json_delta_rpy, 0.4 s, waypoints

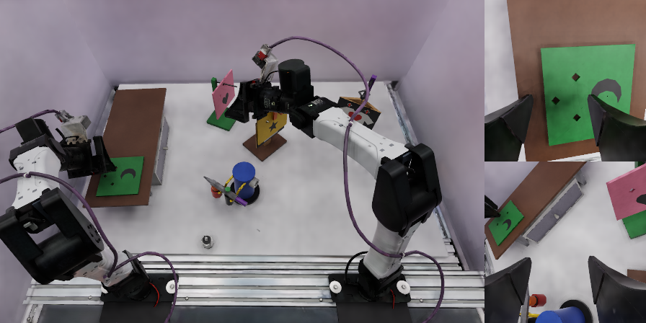R 413 43 250, 45 84 -29, 72 -54 -44, 66. L 300 437 130, 60 -14 -79, 4 -98 20, 64. Camera -133 7 827, 54 2 -84, 1 -100 -3

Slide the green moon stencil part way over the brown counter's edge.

{"right": {"position": {"x": -59.7, "y": 112.3, "z": -62.0}, "rotation": {"roll": 10.7, "pitch": 32.4, "yaw": 12.8}}, "left": {"position": {"x": -3.7, "y": -9.1, "z": -8.2}, "rotation": {"roll": 0.3, "pitch": 1.6, "yaw": 2.1}, "grip": 0.73}}
